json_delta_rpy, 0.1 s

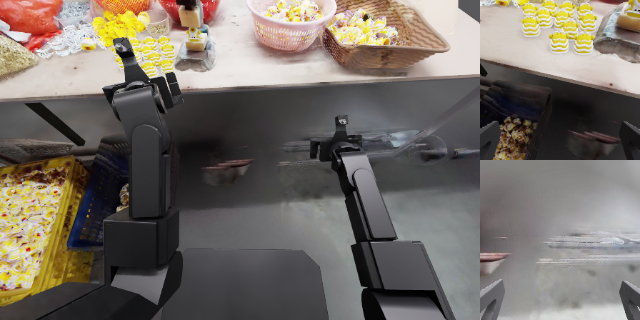R 602 -271 -82, 83 -8 -56, 1 -99 16, 99. L 602 252 115, 82 31 -49, 36 -93 0, 99. Base. Camera 218 26 442, 50 0 -86, 1 -100 1

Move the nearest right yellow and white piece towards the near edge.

{"base": {"forward": 3.3, "left": 0.4, "turn_left": -0.1}}
